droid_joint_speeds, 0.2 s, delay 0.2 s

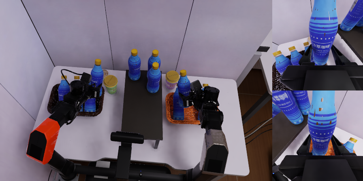R joints -1 90 -70 12 35 -18, 384 -253 241, 75 51 -41, 55 -83 -4, 60. L joints -17 87 -66 0 0 0, 390 204 249, 88 -28 -39, -31 -95 -1, 59. Camera -231 -58 1262, 50 4 -86, 9 -100 0

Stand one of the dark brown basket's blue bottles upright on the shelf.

[0.13, -0.07, 0.25, -0.64, 0.82, 0.15, 0.51, -0.18, 0.07, 0.24, -0.77, -0.37, -0.03, 0.53]
